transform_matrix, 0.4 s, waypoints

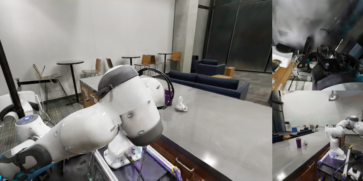R 126 427 24, 19 5 -98, -20 98 1, 57. Camera -525 341 618, 75 -56 -34, -60 -80 -2
matrix: -0.961 -0.203 0.187 0.126 -0.198 0.979 0.046 0.427 -0.192 0.007 -0.981 0.024; gripper: 0.057

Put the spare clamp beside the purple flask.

matrix: -0.957 -0.206 0.207 0.133 -0.202 0.979 0.040 0.429 -0.210 -0.003 -0.978 0.017; gripper: 0.058
